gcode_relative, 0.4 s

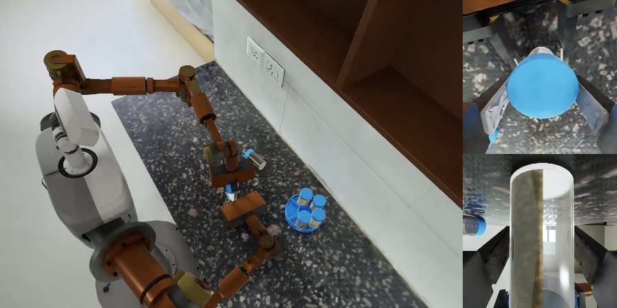R 371 -70 42, 8 92 -39, -100 9 0, 42. L 371 -69 91, 1 1 -100, -95 30 -1, 46. Camera 73 -543 1185, 29 46 -84, 85 -52 0

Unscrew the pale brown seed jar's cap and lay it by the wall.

T1 G91 G1 X-0.6 Y0.2 Z-0.3 A0.1 B0.3 C-0.1 S0.4
T2 G91 G1 X0.3 Y0.2 Z15.6 A-0.3 B0.0 C35.8 S0.4
